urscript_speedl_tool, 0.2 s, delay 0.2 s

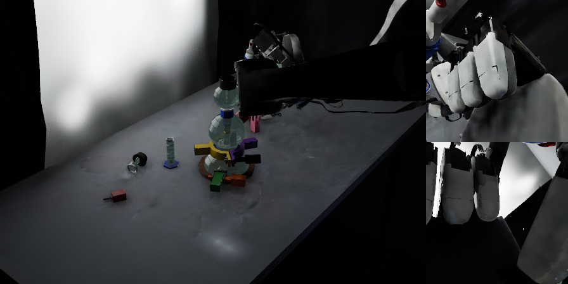R 123 705 1391, -63 77 -11, 70 51 -49, 46, tips 43 109 70, 45 38 76, 27 74 5, 40 74 -9, 51 73 -27. L 92 537 1292, -59 67 44, 39 -24 89, 34, tips 35 -103 70, 35 -42 72, 12 -75 5, 24 -76 -10, 38 -77 -26. Camera 737, 0 51 86, 100 0 0

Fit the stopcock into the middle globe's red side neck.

speedl(in_tool([-0.003, -0.003, -0.003, 0.01, -0.02, 0.01]), a=5) # right
rq_move(255) # right
set_thumb([0.002, -0.017, -0.003]) # right
set_index([0.000, 0.016, -0.004]) # right
set_middle([0.000, 0.000, 0.000]) # right
set_ring([0.000, 0.000, 0.000]) # right
set_little([0.000, 0.000, 0.000]) # right
speedl(in_tool([0.000, 0.000, 0.000, 0.00, 0.00, 0.00]), a=5) # left
rq_move(255) # left
set_thumb([0.000, 0.000, 0.000]) # left
set_index([0.000, 0.000, 0.000]) # left
set_middle([0.000, 0.000, 0.000]) # left
set_ring([0.000, 0.000, 0.000]) # left
set_little([0.000, 0.000, 0.000]) # left
